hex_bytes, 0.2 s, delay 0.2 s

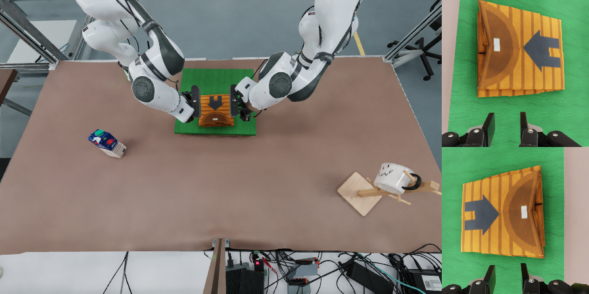R -145 704 444, 23 90 36, 4 36 -93, 32. L 78 708 451, -25 90 36, -1 -38 93, 31. Camera 932, -2 94 34, 100 2 0

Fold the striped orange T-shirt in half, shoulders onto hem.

7FD805803800800800A508057FF804800800800A45
